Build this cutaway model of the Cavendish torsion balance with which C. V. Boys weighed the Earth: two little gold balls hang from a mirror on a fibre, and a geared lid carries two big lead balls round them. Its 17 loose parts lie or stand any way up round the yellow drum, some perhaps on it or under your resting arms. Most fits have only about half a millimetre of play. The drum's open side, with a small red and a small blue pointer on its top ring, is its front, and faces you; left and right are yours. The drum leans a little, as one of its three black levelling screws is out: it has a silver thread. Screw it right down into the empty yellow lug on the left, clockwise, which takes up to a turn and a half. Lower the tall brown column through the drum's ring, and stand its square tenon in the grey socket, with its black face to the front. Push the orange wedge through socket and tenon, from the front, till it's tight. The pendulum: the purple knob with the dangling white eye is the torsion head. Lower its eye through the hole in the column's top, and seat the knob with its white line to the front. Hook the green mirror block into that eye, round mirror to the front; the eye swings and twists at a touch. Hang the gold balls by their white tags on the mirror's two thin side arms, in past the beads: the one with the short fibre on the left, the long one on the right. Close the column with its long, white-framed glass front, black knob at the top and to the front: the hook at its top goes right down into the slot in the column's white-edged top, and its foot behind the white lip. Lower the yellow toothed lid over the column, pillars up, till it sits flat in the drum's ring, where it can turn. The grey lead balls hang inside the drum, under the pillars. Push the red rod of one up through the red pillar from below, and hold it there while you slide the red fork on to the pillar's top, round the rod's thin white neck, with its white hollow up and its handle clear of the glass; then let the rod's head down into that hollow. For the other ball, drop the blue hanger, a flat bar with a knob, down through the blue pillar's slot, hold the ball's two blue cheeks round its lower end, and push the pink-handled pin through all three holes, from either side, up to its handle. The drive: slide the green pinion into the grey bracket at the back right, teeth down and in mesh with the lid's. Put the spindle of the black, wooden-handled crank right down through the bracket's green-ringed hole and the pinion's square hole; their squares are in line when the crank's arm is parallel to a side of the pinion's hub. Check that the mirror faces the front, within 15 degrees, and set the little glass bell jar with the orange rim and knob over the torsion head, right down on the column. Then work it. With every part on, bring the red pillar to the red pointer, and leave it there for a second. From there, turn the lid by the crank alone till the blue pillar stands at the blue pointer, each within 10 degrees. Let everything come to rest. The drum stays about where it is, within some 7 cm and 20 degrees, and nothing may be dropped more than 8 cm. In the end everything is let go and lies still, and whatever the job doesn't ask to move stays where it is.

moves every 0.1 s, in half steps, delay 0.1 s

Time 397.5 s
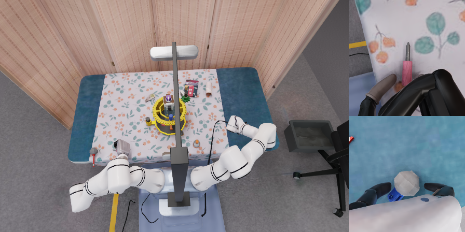C561 R635803372502594534600500493058e607715338 L411806354473596504515500599033e398727278

R499514508 L502514504
R497510506 L504508502
R500502504 L504502502
L504502502
L504502502
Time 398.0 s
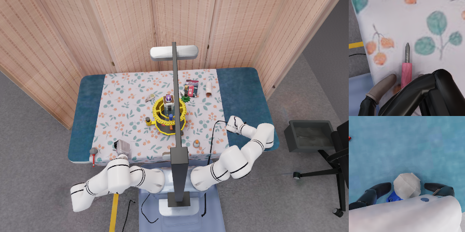C561 R635804373502594534600500493058e606716339 L411808354473596504516500599033e398728279

L504502502
L504500502
L504500502
L502500500
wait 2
R500500500498500500460 L502500500500502500465
R500500500498500500460 L502500500500502500465
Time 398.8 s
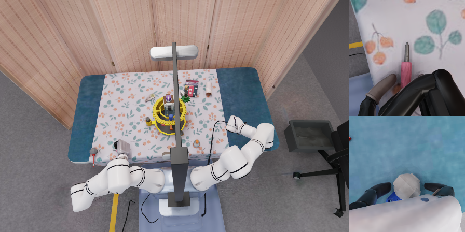C561 R635804374502594533600500493044e606716339 L412808354473596505516500599013e398728279

R498502498500500500461 L500502500500502500491
R498502498500500500461 L500502500498502500491
R498502498500500500461 L500500500498500500491
hold
hold
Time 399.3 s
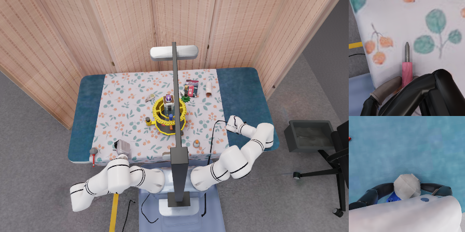C561 R635804374502594533600500494045e607715339 L412808354474596504517500599014e397727279

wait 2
R500478498500500500506 L502478500500500500506
R500454498 L502454500
R484444500499506508500 L501444506499508510500
R462450498498510518500 L501444512498514522500
R443462502497514526500 L508456517497518526500
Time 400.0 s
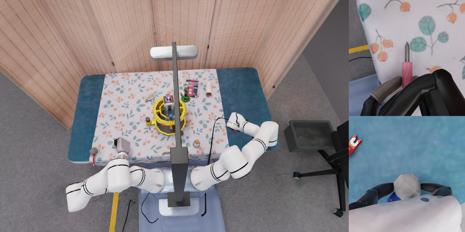C561 R630796373497595532599507490045e609710339 L413797356466594505523503597014e395723279

R438470502495516528500 L512468517497518526500
R455480503498510520500 L509482511498512516500
R456482501498510518500 L509482511499512514500
R440478496496514524500 L509478513498516522500
R450482501496512520500 L509482511498512518500
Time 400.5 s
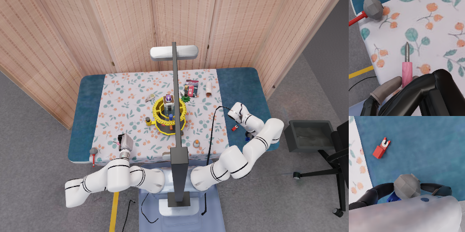C561 R615791371480594529594527478045e610705340 L416791360449586510537511592014e393722283

R454480501496512518500 L509484509498512518500
R440478498496514522500 L513480511500516520500
R448482499496512520500 L511484511500514516500
R450482499496514518500 L511484511498514518500
R440480498494516521500e493482513 L513482511498518522500
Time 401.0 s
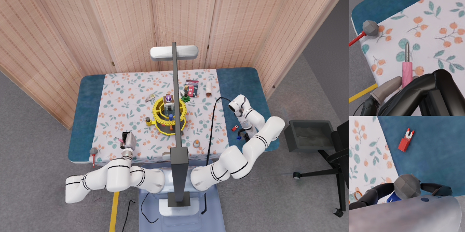C561 R602786370468590528585541466045e608703343 L420786363437576516546520586014e393722287

R444484500496512520500e493480513 L511486509500514516500
R447484503496514518500 L509488509500514518500
R438484498494516519500 L513484511500518522500
R440486500496514518500 L513486509498516516500
R440488498496514520500 L511488509498514516500
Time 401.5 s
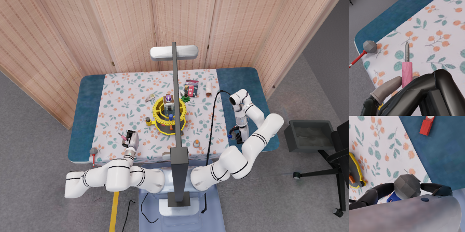C561 R587783370456585529571553454045e606701345 L423783366428564526555529579014e392721292

R434488497494516521500e493490509 L515490510500518520500
R438490498494514519500e493488511 L515492508500516518500
R441490502496514518500 L513490509500518518500
R436492501494518519500 L515490510500518520500
R436492501494516519500 L515492508500516518500
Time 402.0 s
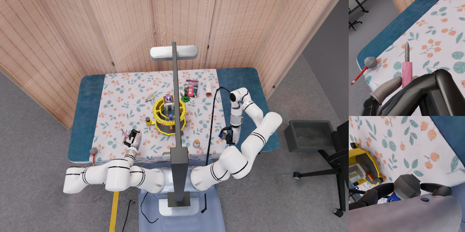C561 R571781369446578532553561441045e605702347 L427780368422550538560540569014e391720296

R436494499496514518500 L515494508498516516500
R434496499496516520500 L515494508500518518500
R438496500496514520500 L515496508500516516500
R466498502497508510500e498496502 L510498503499510510500
R470500503499508508500e498494504 L506498503499508508500
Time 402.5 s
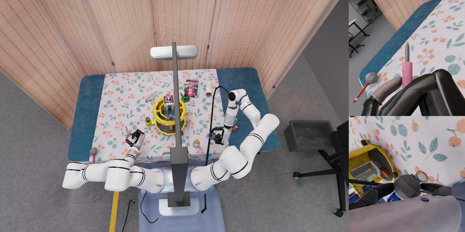C561 R557780368439571535537565433045e603705347 L430778370422539548562548562014e391719300

R470500503499508508500 L508498503499510510500
R470500499497506510500 L508498503499508508500
R474500501497506508500 L506500503499506506500
R477498504499506506500 L504500502499506506500
R480498502499506506500 L504500500499506506500
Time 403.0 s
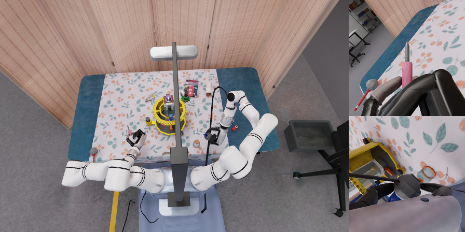C561 R551780369438569538530565430045e602706347 L432777371422534553562552558014e391717302

R482498500499504506500 L504500500499506506500
R482498500499504506500 L504500500500504504500
R482498502499504506500 L502500500500504504500
R486498503499502506500 L502502500
R492498503
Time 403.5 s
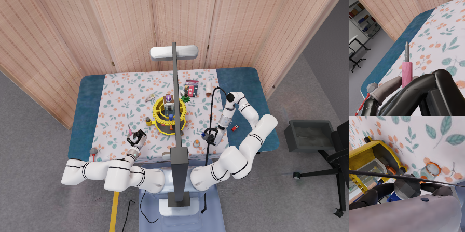C561 R547781368436566539525566429045e602708347 L433777371423531556563555556014e390717303

R496498502
R496496502
R496496502
R496496502
R498496502
R498498502
R498498502
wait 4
R470502503499510508500 L508496503501508510500
R439506504496518516500 L513494507502518518500
R436506501496516518500 L513496507502518516500
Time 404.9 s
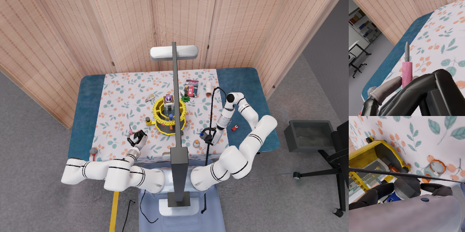C561 R541781369435563543516566427045e602710346 L434777372425526561562559552014e390716305

R438510502496516518500 L513494507502516518500
R434516501494518519500 L515494508502518518500
R436514499494516517500 L513496507502516516500
R439518504494518516500 L513496507502516518500
R433520505494520517500 L515498508502518518500
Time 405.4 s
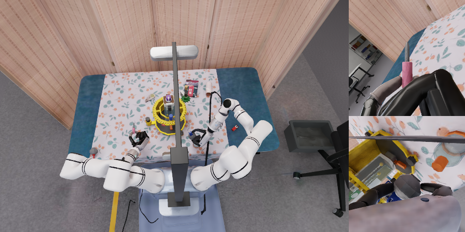C561 R525784370434555550495564423045e599720344 L438776374432512572558568544014e390713310

R437520504494518517500 L511498507502516516500
R439524504496518518500 L511496507502516516500
R437528506496520518500 L513498507502518518500
R439530504496518516500 L511500507502516518500
R441532508496518516500 L509500507502516518500
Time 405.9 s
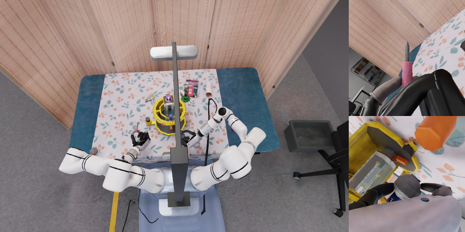C561 R508790372435547560472558424045e593730340 L441775376443499582552577536014e391710315

R440536512496518516500 L511498507502518520500
R445534510497516514500 L509498507502516518500
R465520529497510508500 L511500507504518521500
R483508547 L513502507505522525500
R492500535 L508502505503514514500
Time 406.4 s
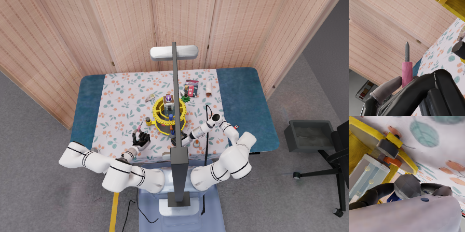C561 R497796379438542566458554427045e585736339 L444775378460487591542585531014e392706320

R494502523 L507500507502514516500
R493502525 L509500507504518523500
R496500524 L505500507502514516500
R497500508 L505502507504516519500
L507502509505520525500
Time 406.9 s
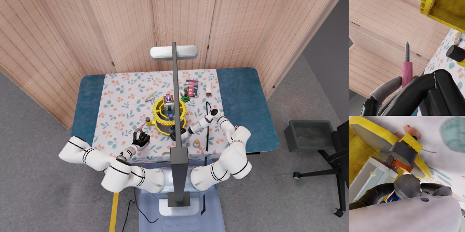C561 R496796384438542566458554427045e580734344 L446775379475479595533590528014e393702324

L507502511505522527500
L507502511507524529500
L505504511507522529500
L505504511505522529500
Re505492507 L503504510507522529500
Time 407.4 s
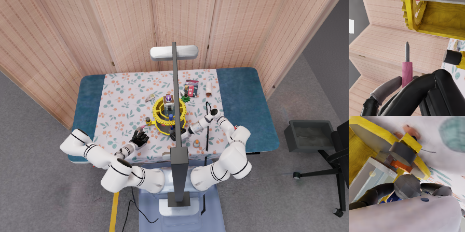C561 R496797384438542566458554427045e579734345 L448776382505470595512595529014e397697331

Re507490507 L499504510507520529500
R504504500 L499504510507520529500
R504504500 L499502512509520529500
L497502506504512517500
L498498504
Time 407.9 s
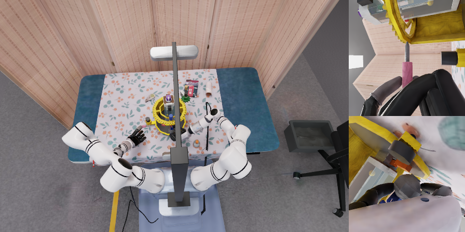C561 R496796384438542566458553426045e580733346 L448777384528468590495594535014e400693336

hold
hold
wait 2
R501500510 L522506502
R500500518498500498500 L546512507502500498500
R496494518502500498500 L557510510
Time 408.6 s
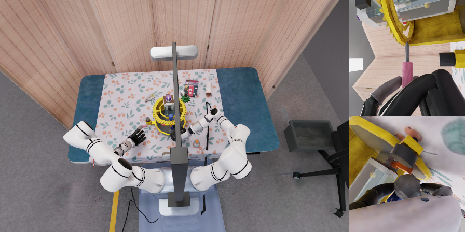C561 R497797385438543566459554427045e580733346 L451779384529469590494594534014e402693338

R495490514508500501500 L553510512504500498500
R497490512512500503500 L551512511
R499488510514500503500 L551512511504500498500
R499486510516500502500 L547508511
R499488510514500501500 L541504510
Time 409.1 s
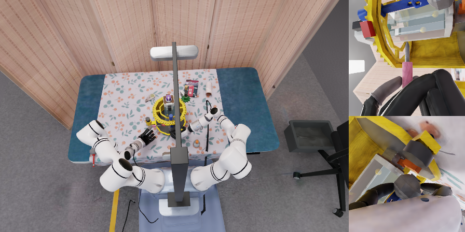C561 R496794389437534570458561432045e581732346 L466782386530466589496593536014e410703344

R500494504508500501500 L523500508
R500494504510500501500 L519498508
R500492504510500501500 L519500508
R500492504510500501500 L521498506
R500496502506500501500 L510498505
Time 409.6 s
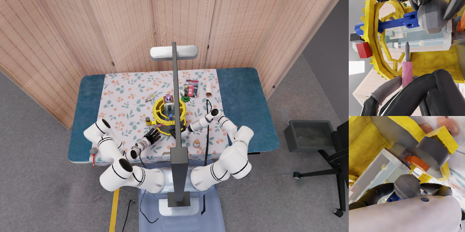C561 R496792390437528573457565437045e583733344 L472783387530466589496593536014e415706346

L508496505
Re501492508 L512496505
Re501490508 L516496506
L514498503
L512498503
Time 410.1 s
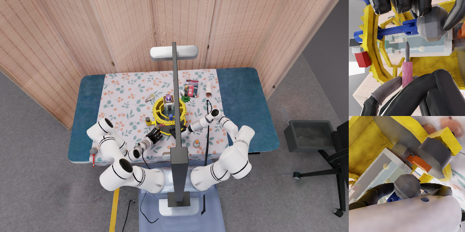C561 R496792390437527573457566439045e585732344 L476783388530466589496593536014e418706348

L506498505
R496498500 L500498504
L498498504
hold
hold
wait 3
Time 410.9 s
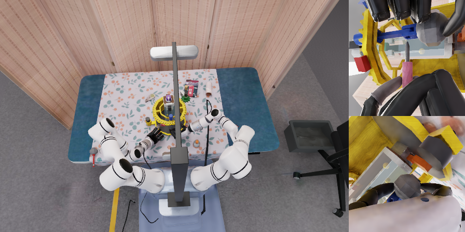C561 R496792390437527573457566439045e585732344 L476783388529466589496593537014e419707348

hold
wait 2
L504500500
L510500501500500498500
L512500501
L512500501
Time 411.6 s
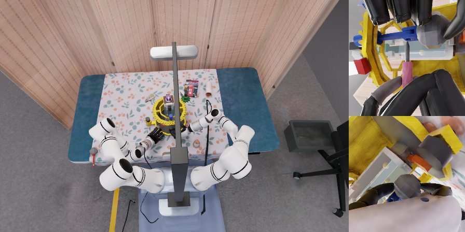C561 R495792390437527573457566439045e585732344 L478783389529465589497593537014e420707349

L510500503
L510500503
L512500501
L512500501
L514498501
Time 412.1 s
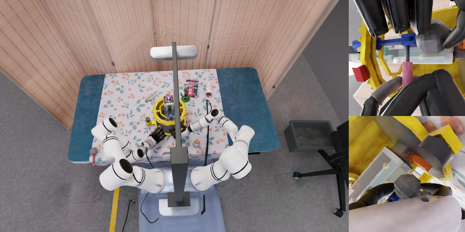C561 R495792390437527573457566439045e585732344 L480783389529466589496593537014e422708350

L514498501
L514498501
L514498501
L510498499
L506498499
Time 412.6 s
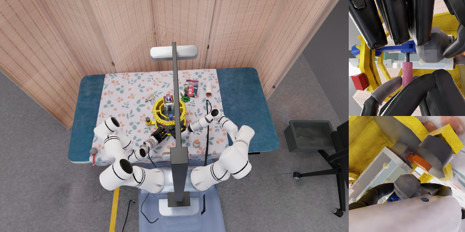C561 R495792390437527573457566439045e585732344 L483783390529466589496593537014e424708350

L504498498
L504498498
L504498498
L504498498
L504498498
L504498498
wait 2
L508498501
L514498503
L512498503
L512498503
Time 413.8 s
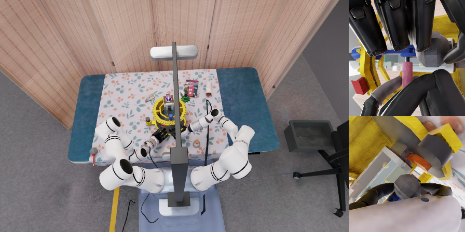C561 R495792390437527573457566438045e585732344 L484783390529466589496593537014e426709351

L514498503
L510498503
L504498502
hold
hold
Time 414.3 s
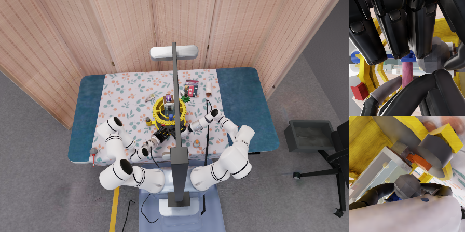C561 R495792390437527573457566439045e585732344 L486783390529466589496593537014e427709351

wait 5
R500500500500498500519 L502500500502500500519
R500500500500498500519 L502500500502500500519
R500500498500500502507 L500500500500500500508
L488508501
L488508499
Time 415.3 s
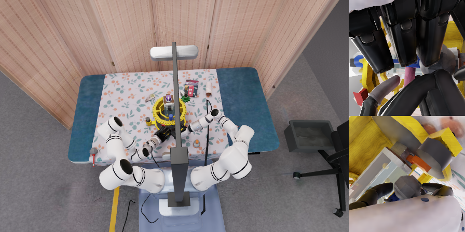C561 R496793390437527573457566439050e584732344 L488781391530464588498592539021e427709351

R498496502 L488508499
R498496502 L488508499
R498496500 L488508499
R498496500 L486510499
R498496500 L486510499
L488508499
L490508499
L490508499
L488508499
L490506499
L490506499
L490506499
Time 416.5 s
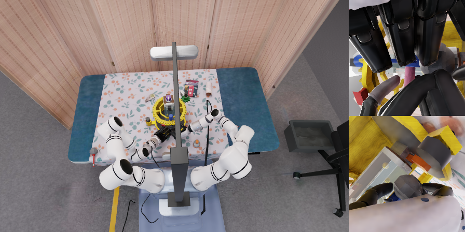C561 R495792390437526573457566439051e584732344 L488782390530464588498592538021e427709351

L490506501
L490506501
L492506499
L492506499
L492504501
L492504501
L492504499
L494504499
L494504499
L494504499
L494504499
L494504499
L494504499
L496502500
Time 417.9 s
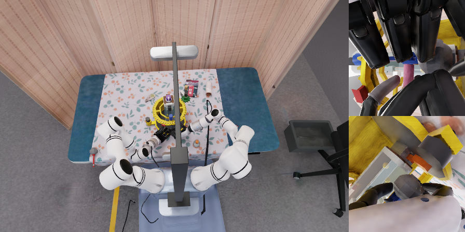C561 R495792390437526573457566439051e585732344 L487782390529465589497593538021e427709351

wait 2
R523496488 L480508482
R545490476 L464514464
R559494474500500496500 L452518457498498498500
R563494478501498494500 L448514458499496492500
R564500507506496481500 L447506470494488483500
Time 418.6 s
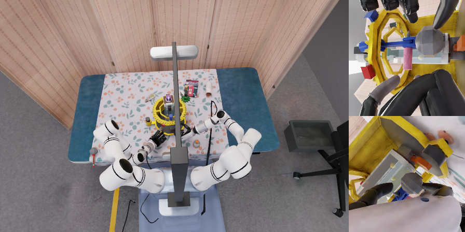C561 R506790386437527573458567439051e593730340 L477785382526465590499593537021e421712347

R561506532511494469500 L448498480491482475500
R534502526510496479500 L471496489494490483500
R531502527510496477500 L473500487492490483500
R544506537511494469500 L461498486491482473500
R531502531510496479500 L473502487493490485500
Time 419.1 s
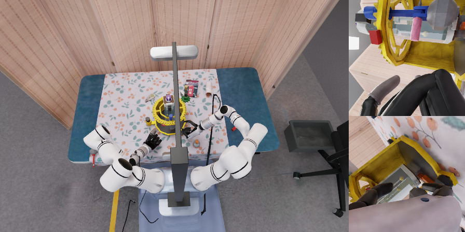C561 R518791394442536573477579444051e597722344 L466784379504468595514594531021e411713340

R533500530508496481500 L475502487493492487500
R546500537511494473500 L465498488490486477500
R538500536510496477500 L471500487492490483500
R539500532510496477500 L473500487494490483500
R548498539511496473500 L465500486490486477500
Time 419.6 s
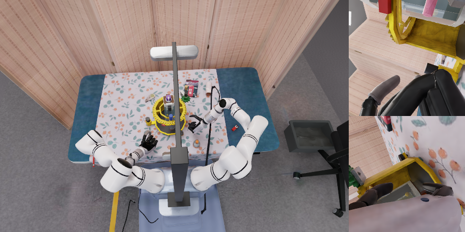C561 R526790401447540575493586449051e596714349 L459783377491474596524593528021e404712335

R542496537510496479500e491482513 L471500489493490485500
R540494536510496479500e491484513 L471498489493490485500
R546490543513496475500 L465500486490486477500
R540488540512496477500 L471500487494490483500
R544490539512496477500 L473500487493490485500
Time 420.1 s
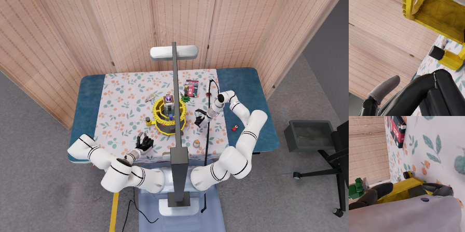C561 R538788412453542578514590459051e594707354 L450783375473484595539588526021e398709328

R548486545513494475500 L467500487492486481500
R546486545512494479500 L469500489492488483500
R544484543512494479500 L469500489492490483500e489484489
R550482545515496475500 L465500486492488481500
R544480545514496477500 L469498489494488483500
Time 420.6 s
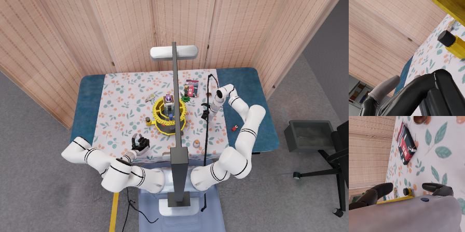C561 R550784423458542580534589471051e591701357 L441783372459499591552582525021e394706324

R540478544514494479500 L469494491496488483500
R541474549514492479500 L465494490494488481500
R541472549514494479500 L465496490494488483500
R541470549516494480500 L467496493496488483500
R541468551516492480500 L465496490494486481500
